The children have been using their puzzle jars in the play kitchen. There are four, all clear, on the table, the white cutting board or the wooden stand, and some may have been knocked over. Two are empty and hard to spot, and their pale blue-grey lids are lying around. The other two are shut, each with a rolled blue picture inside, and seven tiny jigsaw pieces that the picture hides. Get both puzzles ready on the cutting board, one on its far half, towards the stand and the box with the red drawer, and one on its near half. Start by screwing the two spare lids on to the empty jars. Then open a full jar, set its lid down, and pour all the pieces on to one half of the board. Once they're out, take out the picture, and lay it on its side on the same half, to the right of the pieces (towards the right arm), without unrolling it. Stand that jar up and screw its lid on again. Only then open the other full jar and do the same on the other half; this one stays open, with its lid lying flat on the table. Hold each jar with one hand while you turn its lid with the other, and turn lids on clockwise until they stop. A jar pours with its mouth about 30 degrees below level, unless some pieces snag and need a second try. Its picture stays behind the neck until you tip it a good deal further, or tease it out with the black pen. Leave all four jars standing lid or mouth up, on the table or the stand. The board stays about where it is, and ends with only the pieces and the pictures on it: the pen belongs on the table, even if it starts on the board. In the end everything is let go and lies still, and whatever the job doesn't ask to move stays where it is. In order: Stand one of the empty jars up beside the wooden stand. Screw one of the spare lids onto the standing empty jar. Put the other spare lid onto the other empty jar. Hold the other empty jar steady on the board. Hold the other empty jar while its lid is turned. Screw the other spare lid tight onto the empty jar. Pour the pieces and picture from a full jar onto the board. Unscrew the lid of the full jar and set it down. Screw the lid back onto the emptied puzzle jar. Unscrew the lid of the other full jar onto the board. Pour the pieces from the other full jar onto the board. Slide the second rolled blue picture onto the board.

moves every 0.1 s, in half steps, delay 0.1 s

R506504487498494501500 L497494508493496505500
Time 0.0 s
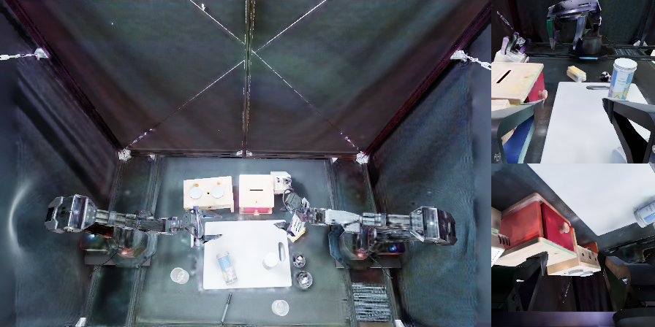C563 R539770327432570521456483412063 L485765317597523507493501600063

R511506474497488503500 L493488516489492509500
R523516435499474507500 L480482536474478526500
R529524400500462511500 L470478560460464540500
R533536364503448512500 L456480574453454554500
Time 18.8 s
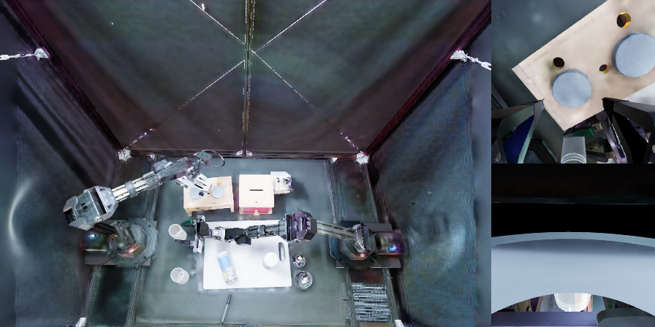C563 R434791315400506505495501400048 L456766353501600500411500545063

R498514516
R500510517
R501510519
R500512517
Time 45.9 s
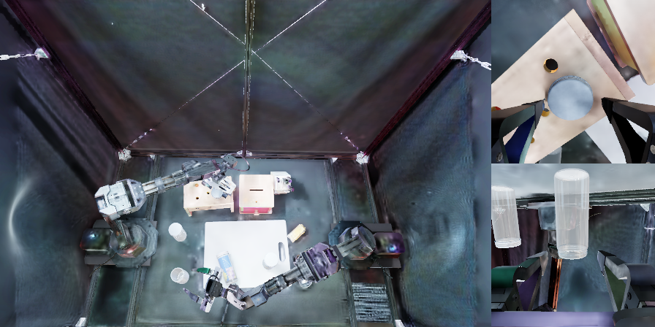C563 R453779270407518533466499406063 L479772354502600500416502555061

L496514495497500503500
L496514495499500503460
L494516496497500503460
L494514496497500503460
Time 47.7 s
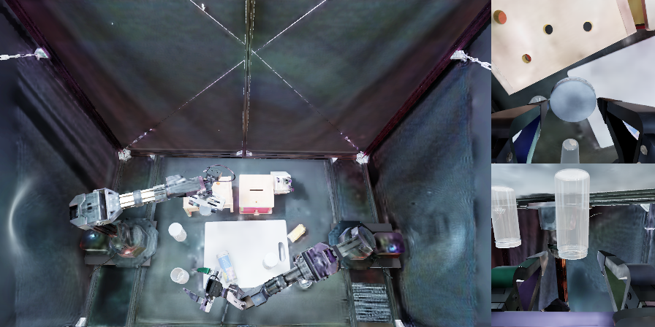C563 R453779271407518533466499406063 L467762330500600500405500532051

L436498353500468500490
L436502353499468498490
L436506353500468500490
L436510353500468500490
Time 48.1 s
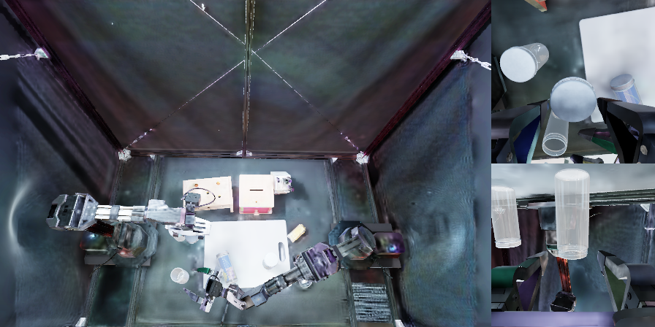C563 R453779271407518533466499406063 L455761304500600499400500509051

L442522362501472502490
L446534373501474502490
L461544408502482504490
L473550438502490504490
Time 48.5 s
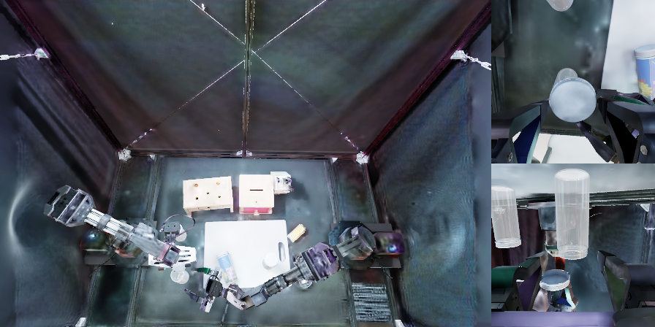C563 R453779271407518533466499406063 L445765280500600499401500490051

L487544468
L496536484500498500490
L500522494
L498514496
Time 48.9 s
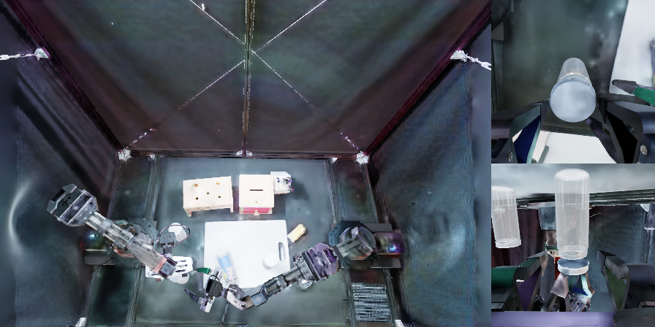C563 R453779271407518533466499406063 L443771275501600499401501486051

L498508496
L498506496
L499504498
hold
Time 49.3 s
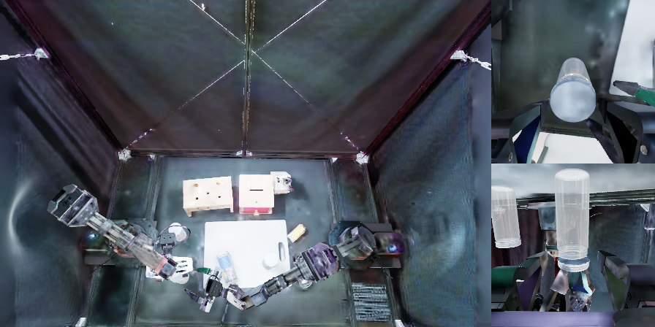C563 R453779271407518533466499406063 L443772275500600499401500486051

hold
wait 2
R484512504
R471528508
R450546516
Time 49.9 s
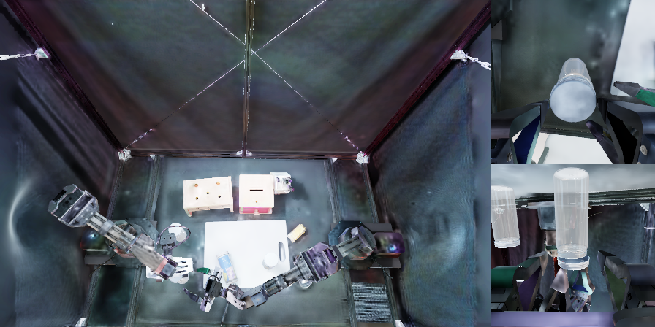C563 R452779270407517533466498406063 L443772275500600499401500486051

R441566524504502498500
R441566526
R447562524
R462546513
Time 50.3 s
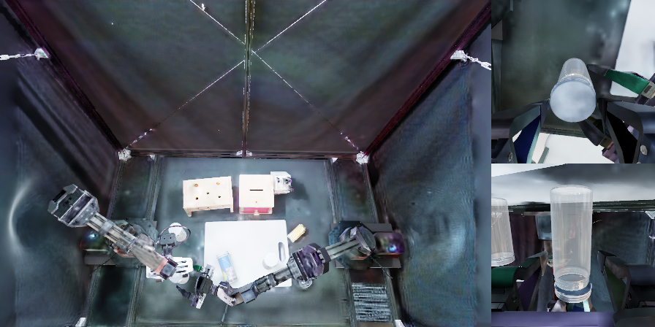C563 R443787274407517534466499406063 L443772275500600499401500486051

R474534511
R486520502
R494512500
R496506502
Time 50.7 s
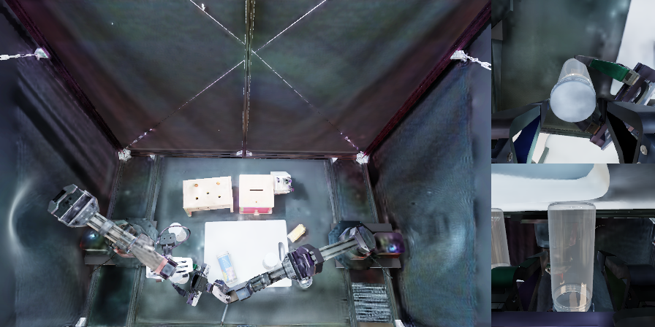C563 R440791275407517534466499406063 L443772275500600499401500486051

R497508503
R497508503500500500495
R497508503498500501495
R498508501500500500494
R498508501500500500494
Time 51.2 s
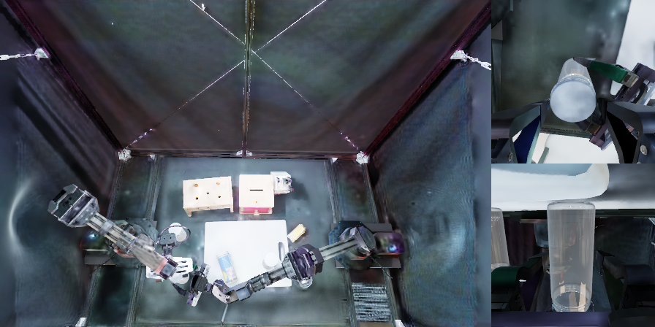C563 R439791275407517533466500406058 L443772275500600499401500486051

R498508501500500500494
R498502501498500501494
R499500503498500501494
R500502500500500500494
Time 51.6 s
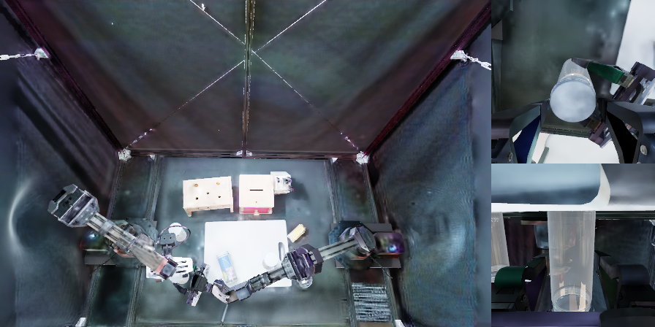C563 R439791275407517533466500406050 L443772275500600499401500486051

R500500500500500500494
R500502500500500500494
R500500500500500500495
R500500500500500500495
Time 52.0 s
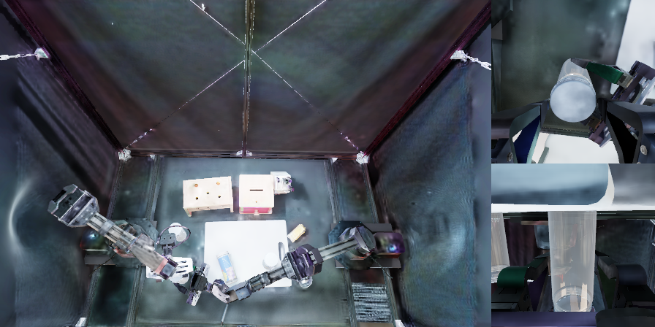C563 R439791276407517533466499406047 L443772275500600499401500486051

R500502500500500500507
hold
R500506500
R500510500
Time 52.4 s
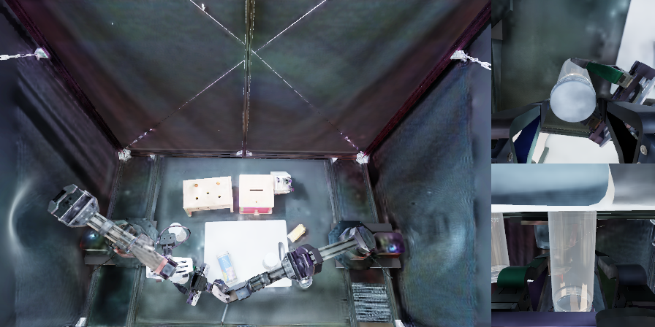C563 R439791276407517533466499406047 L443772275500600499401500486051

R502512499
R502514499
R502512499
R502512499
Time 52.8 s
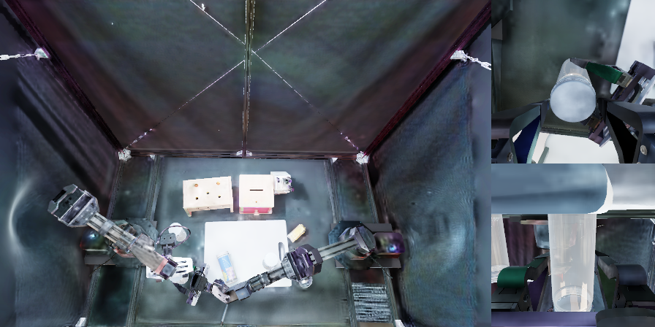C563 R439791276407516533466499406047 L443772275500600499401500486051

R502510499
R502512499
R502512499
R502510499
R502512499
R502508499
R502508499
R503508501
R502508499
R502508499
R503508501
R503508501
R503508501
R501506502
R501506502
R502506499
R502506499
R502508499
R501506502
R501508502
R502506499
R502506499
R501506502
R502506499
R502506499
R502506499
R503508501
R501506502
R501506502 L495500504
R502506499 L490502508
R501506502 L490502508
R503508501 L490506508
R502506499 L492510507
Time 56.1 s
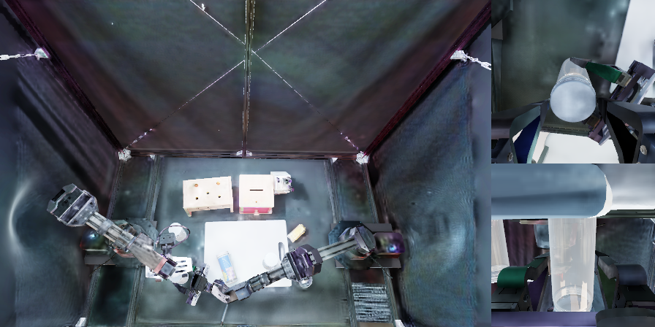C563 R439791276407516533466499406047 L443772275501600499401500486051

R502506499 L494512507
R501508502 L494518507502500504490
R501506502 L494524507
R502508499 L494530507
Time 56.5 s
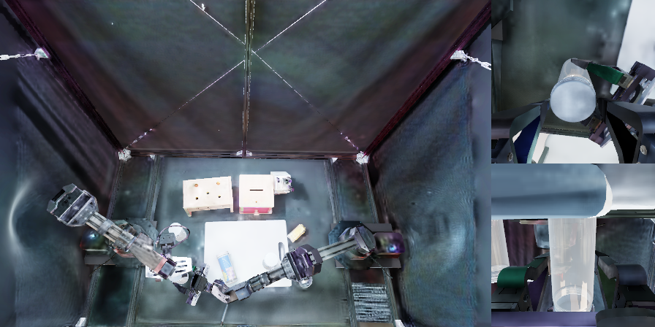C563 R439791276407516533466499406047 L443773275500600499401500486051

R502506499 L494530507
R502506499 L493526505
R502506499 L495518504500500500490
R502508499 L495512504
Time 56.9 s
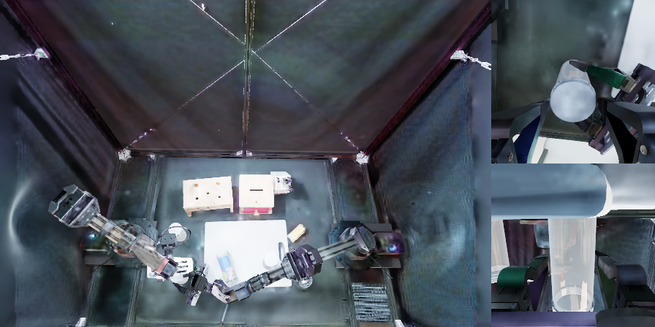C563 R439791276407516533466499406047 L443776275501600499401500486051

R502508499 L494512507
R501508502 L493512505
R502506499 L493510505
R502506499 L493510505
R503506501 L495508504
R501506502 L495510504
R501506502 L495510504
R501506502 L495510504
L495508504
R500504500 L495510504
R500504500 L495508504
R502506499 L495510504
R502506499 L495508504
R500504500 L495508504
R501506502 L496510506
R501504502 L493510505
L495510504
L497510503502514504490
L501510502503528503490
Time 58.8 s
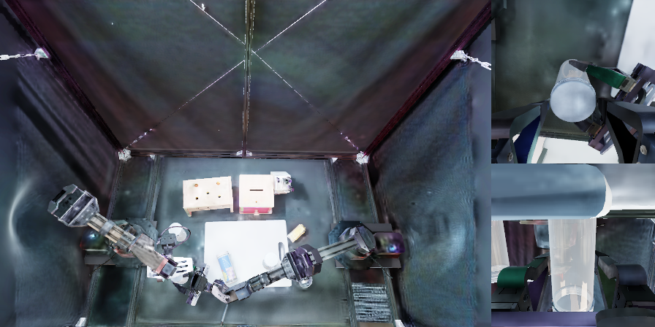C563 R439791276407516534466499406047 L443776275502600498401501487051

R501508502 L500512504503548503490
R502506499 L501510502502560504490
L501510502502566504490
L503510501502566504490
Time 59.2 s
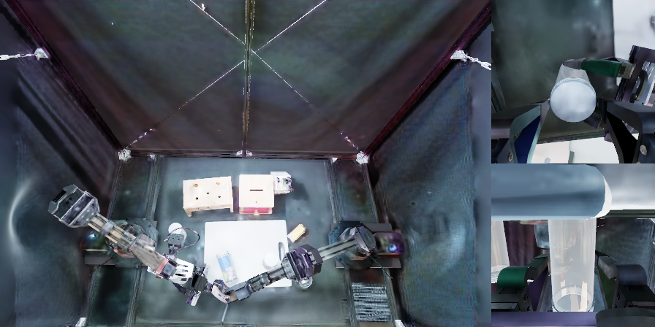C563 R439791276407516534466499406047 L443776275502600498402502519051

R501506497 L503510501502566504490
R501504497 L504510500501566502490
R502504499 L504510500501568502490
R500506500 L504510498501568502490
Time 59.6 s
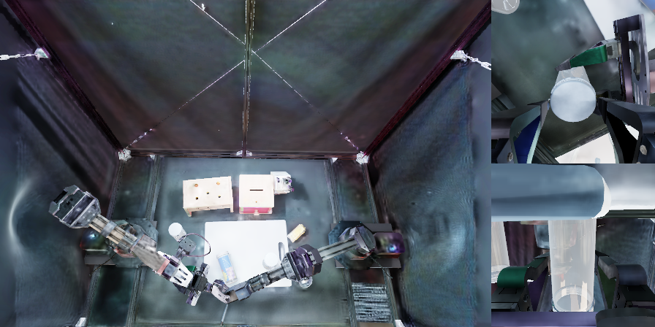C563 R439791276407516534466499406047 L444776275501600498419502559051

R502506499 L504510498503566501490
R500504500 L503510497503566501490
L505508496501568502490
L505510496501570502490
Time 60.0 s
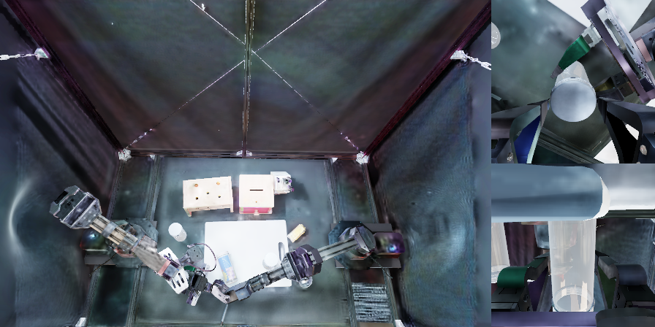C563 R439791276407516534466499406047 L444776275501600499450502587051

R501506502 L504510494501570502490
R500504500 L504510494500570500490
R500504500 L503510492500570500490
R500504500 L500510494502572499490
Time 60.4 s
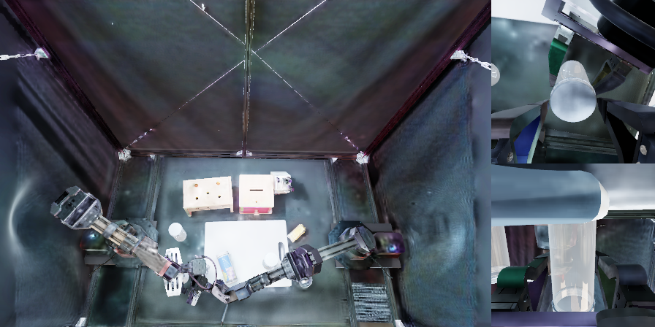C563 R439792276407516534466498406047 L444776274501600498491502600051

L496510495503572501490
R500494500 L491510495503572501490
R498490501 L490508496501578502490
R498490501 L489506494501588502490
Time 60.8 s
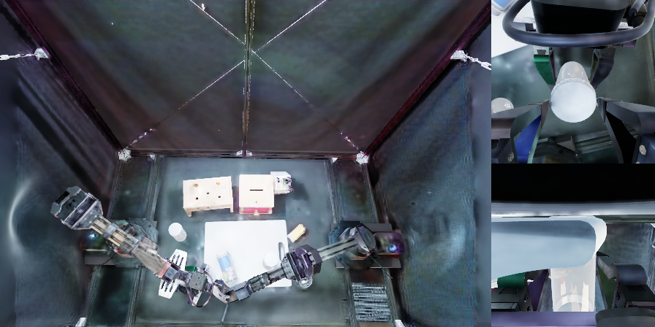C563 R439794275407517533466499406047 L445776273502600498535501594050

R498490501 L483508496503602503490
R498490501 L481508495503612503490
R498490501 L481508497503620503490
R498490501 L480508497502620504490
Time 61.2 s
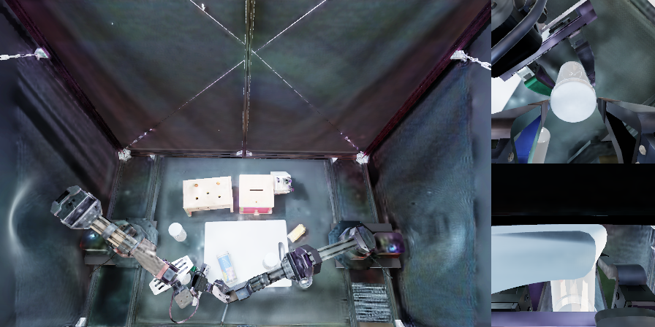C563 R439794275407518533466499406047 L445776273503600498584498554050

R498490501 L480508497502620504490
R499490503 L478510498502618504460
R500492504 L473516496503602507469
R500492506 L467518494502588510486
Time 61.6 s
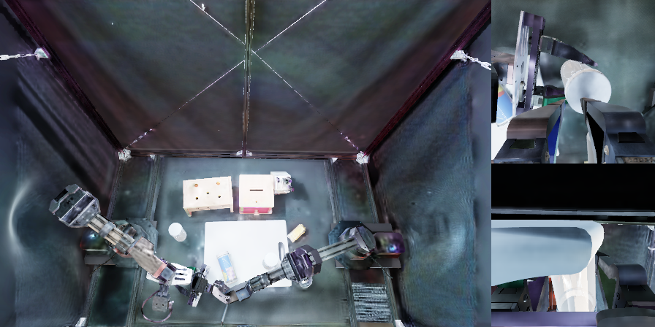C563 R439794274407517532468501405047 L446774273506600498598494482010

R500494506 L468522496503560512494
R500496506 L468524496503540512500
R499492509 L468524496503520512500
R499492509 L470524495503510512500
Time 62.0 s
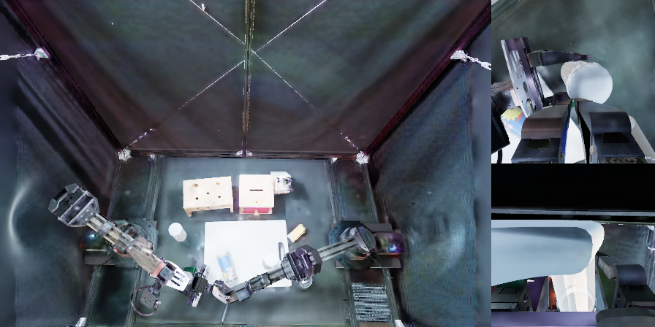C563 R439794274407517532468501405047 L446774273507600498586493450000

R500494506 L470524495503504512500
R498492505 L468524496503504512500
R499492509 L471524497503504512500
R500492506 L470524495503504512500
R500492506 L470524495503504512500
R500492506 L470524495503504512500
R500494506 L470524495503504512500
R500492506 L470524495501504513500
R500496506 L469524498503504512500
R499492507 L471524497503502512500
R499492507 L471524497503502512500
R499492507496502502490 L471524497503504512500
R500492506 L471524497503504512500
R498492505 L471524497503502512500
